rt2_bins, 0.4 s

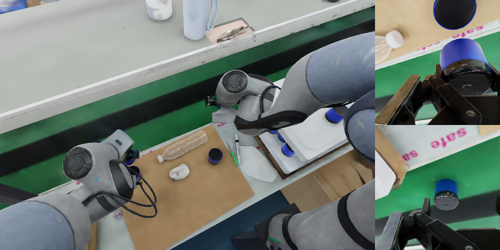R 556 -332 111, 36 -23 -91, 41 91 -7, 88. L 502 127 124, 37 -19 -91, 37 93 -4, 60. Camera 138 40 852, 45 -22 -87, -43 -90 0

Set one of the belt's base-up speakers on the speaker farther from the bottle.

0 148 110 114 131 119 107 1 112 129 126 133 126 129 199
